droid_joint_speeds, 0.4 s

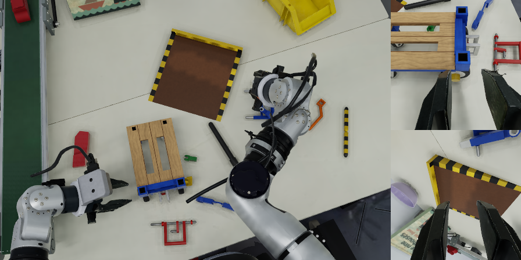R joints -95 4 -105 13 31 33 -70, 415 -215 117, 59 4 -80, -72 49 -50, 27. L joints -66 70 -68 19 -52 -6 -74, 285 114 97, -5 -81 -58, -100 6 0, 29. Camera 78 37 947, 32 -11 -94, -33 -94 0

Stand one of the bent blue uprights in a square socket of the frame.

[-0.07, -0.06, -0.23, 0.07, 0.08, -0.60, 0.15, 0.68, 0.00, 0.00, 0.00, 0.00, 0.00, 0.00, 0.00, 0.64]
